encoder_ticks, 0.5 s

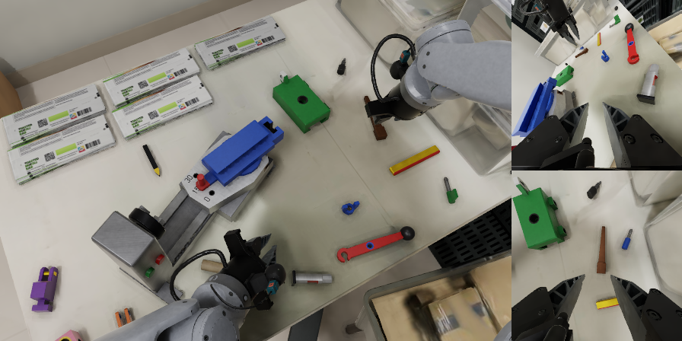R joints 12 -17 -42 -86 129 40 -27, 429 -441 75, 24 -5 -97, -25 -97 -1, 41. L joints 36 -53 16 -115 -17 30 13, 318 -107 63, 45 -69 -56, -80 -2 -60, 22. Camera 117 23 809, 41 -21 -89, -47 -89 0
2188,1850,1568,1066,3513,2502,1737,41,2453,1447,2229,745,1852,2384,2194,22

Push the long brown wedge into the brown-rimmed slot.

2171,1838,1564,1082,3535,2484,1727,41,2476,1461,2224,753,1849,2356,2220,23
